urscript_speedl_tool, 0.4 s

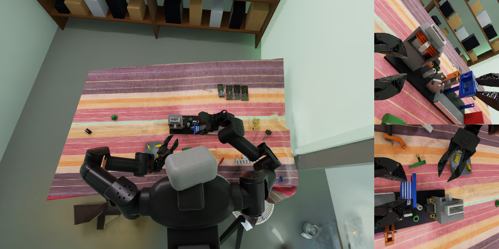R 56 1104 314, -53 85 2, 6 1 100, 37. L -103 1194 276, 40 43 81, 70 43 -57, 32. Camera 1286, -1 96 30, 100 2 0

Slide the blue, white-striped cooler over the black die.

speedl(in_tool([0.016, 0.047, 0.036, 0.02, 0.00, -0.02]), a=5) # right
rq_move(255) # right
speedl(in_tool([0.000, 0.000, 0.000, 0.00, 0.00, 0.00]), a=5) # left
rq_move(164) # left
